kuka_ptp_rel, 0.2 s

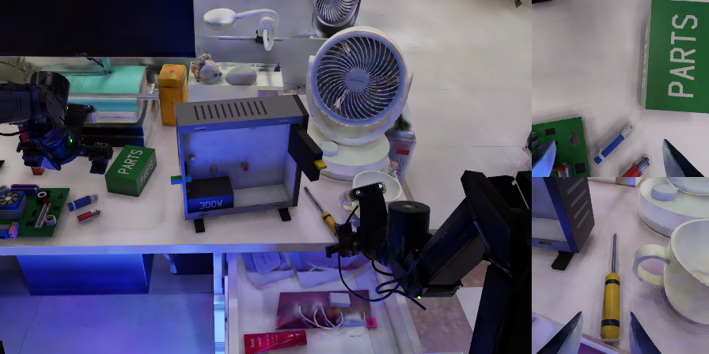R joints 11 107 36 47 -16 -6, 422 -168 49, 79 44 -43, 49 -87 -1, 34. L joints 8 111 83 -33 2 8, 469 361 83, 47 0 -89, 0 -100 0, 82. Camera -246 -40 699, 77 4 -64, 9 -99 5

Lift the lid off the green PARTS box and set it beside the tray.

R: GRIP(34.3)
L: PTP_REL {A1 -3.22, A2 2.78, A3 4.21, A4 -1.04, A5 -0.58, A6 -1.09}
L: GRIP(83.0)
